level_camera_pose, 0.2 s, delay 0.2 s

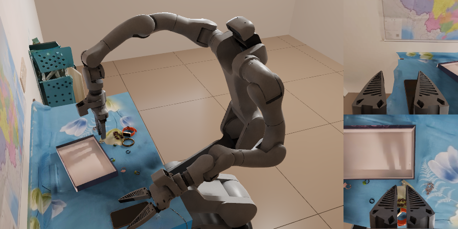R -343 1009 1301, 0 100 0, -51 0 86, 31. L -164 965 785, -87 38 -31, -33 0 94, 119. Base. Camera 1060, 0 56 83, 100 0 0
R414752575500600500449500586031 L459741446413538469467500594119 B500500500

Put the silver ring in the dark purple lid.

R414754575500600500449500586031
